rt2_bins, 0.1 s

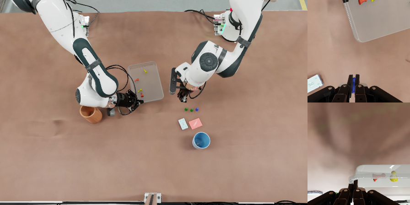R 488 -58 31, -16 73 -67, -98 -21 0, 4. L 480 152 105, -4 -19 -98, -99 11 2, 8. Camera 866 32 1037, -35 -2 -94, 0 100 -2

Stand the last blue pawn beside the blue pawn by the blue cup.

0 128 128 128 128 128 128 255 131 135 129 113 131 120 254
